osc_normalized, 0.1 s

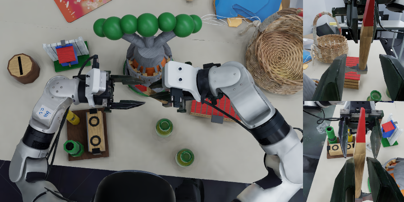R 281 -5 247, -5 86 -51, 100 5 -1, 14. L 282 23 230, 6 -100 3, -100 -6 0, 39. Camera 96 -14 917, 24 2 -97, 7 -100 0

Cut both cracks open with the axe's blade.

[0.000, 0.000, 0.000, 0.000, 0.000, 0.000, 0.99, 0.006, 0.006, 0.006, -0.012, -0.002, 0.005, 0.06]
